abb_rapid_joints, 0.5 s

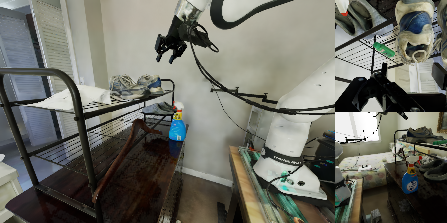R joints -25 -31 35 -126 -18 133 51, 546 62 490, 59 -37 -72, 53 85 -1, 67. Camera 324 576 405, 34 -90 -28, -93 -36 4
MoveAbsJ [-24.6,-30.9,34.6,-126.5,-17.5,133.0,51.4], vmax, fine, tool0;
g_MoveTo 67.4;

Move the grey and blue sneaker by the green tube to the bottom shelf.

MoveAbsJ [-31.6,-20.7,37.8,-125.3,-25.0,142.4,55.4], vmax, fine, tool0;
g_MoveTo 33.5;
